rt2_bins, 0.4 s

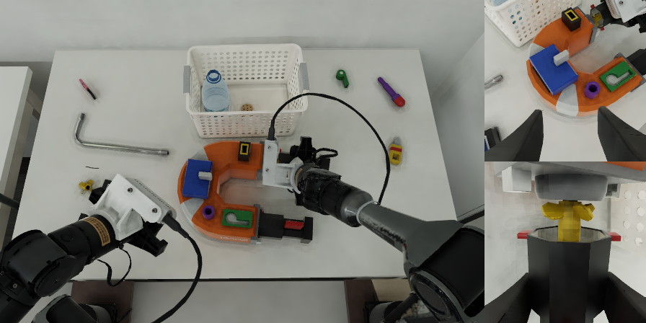R 327 -131 53, 57 4 -82, 82 -8 56, 50. L 182 143 229, 52 -44 -73, -63 -77 1, 41. Camera 2 5 856, 39 -1 -92, -1 -100 1

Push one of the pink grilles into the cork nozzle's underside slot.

0 129 136 128 128 128 128 151 128 128 128 128 128 128 133
